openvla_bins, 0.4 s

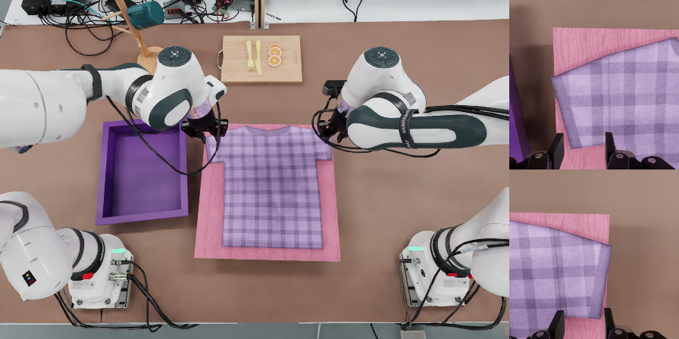R 244 -95 946, -5 39 92, 100 -1 6, 38. L -137 -94 950, 8 41 91, 100 -3 -8, 39. Camera 1038, -1 -35 -94

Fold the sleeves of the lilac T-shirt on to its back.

129 133 127 132 144 143 110 124 134 127 132 113 111 111
